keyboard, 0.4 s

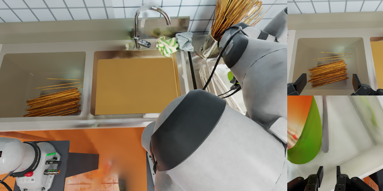R 390 668 296, 2 99 -11, -22 -10 -97, 30. L -564 493 343, -2 89 45, 100 1 1, 90. Camera 882, 0 94 35, 100 0 0

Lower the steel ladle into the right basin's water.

R> r1
